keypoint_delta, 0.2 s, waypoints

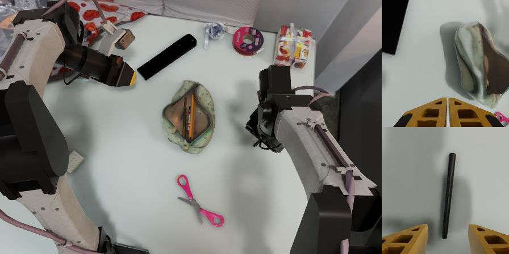R 192 652 231, 17 97 18, 73 0 -68, 36. L -145 583 351, 66 75 8, 67 -53 -53, 0. Camera 701, 0 93 36, 100 0 0

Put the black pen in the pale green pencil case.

R503499500503499506508498498 L500500500500500500500500500
